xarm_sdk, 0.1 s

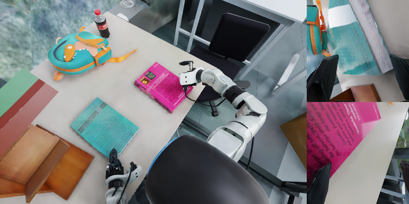R 282 -383 67, 81 -2 -58, 52 -42 75, 79. L 234 76 39, 71 -50 -50, -40 30 -87, 63. Camera 86 30 672, 29 -32 -90, -74 -67 0
right.set_servo_cartesian([281.8, -383.2, 66.7, 127.9, -19.2, 74.4])
right.set_gripper_position(789)
left.set_servo_cartesian([234.3, 75.5, 38.7, -119.9, 0.8, -125.4])
left.set_gripper_position(634)

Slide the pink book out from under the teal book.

right.set_servo_cartesian([237.9, -431.5, 54.3, 131.7, -18.9, 68.2])
right.set_gripper_position(807)
left.set_servo_cartesian([220.7, 96.6, 45.9, -121.3, 0.0, -125.8])
left.set_gripper_position(677)
